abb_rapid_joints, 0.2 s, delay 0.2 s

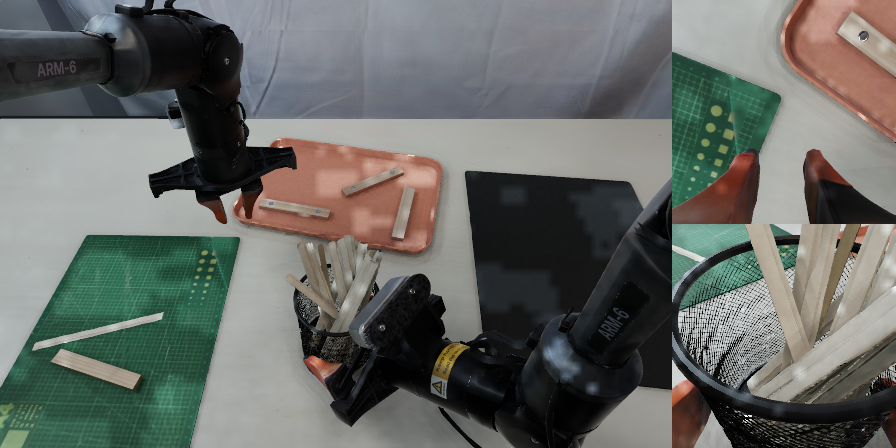R joints 45 116 -21 -6 -64 2, 253 -17 36, 57 69 -45, 77 -64 -1, 87. L joints -17 123 -95 3 64 -45, 405 123 82, 11 4 -99, 31 -95 0, 22. Camera -12 -14 483, 70 1 -72, 0 -100 -1
T_ROB_R: MoveAbsJ [45.4,116.5,-21.0,-5.8,-64.1,2.1], vmax, fine, tool0;
T_ROB_R: g_MoveTo 86.9;
T_ROB_L: MoveAbsJ [-17.5,122.6,-95.4,3.3,64.1,-44.6], vmax, fine, tool0;
T_ROB_L: g_MoveTo 21.6;

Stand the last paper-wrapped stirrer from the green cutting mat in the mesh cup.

T_ROB_R: g_MoveTo 78.1;
T_ROB_L: MoveAbsJ [-12.8,111.3,-75.7,1.2,58.6,8.2], vmax, fine, tool0;
T_ROB_L: g_MoveTo 20.7;
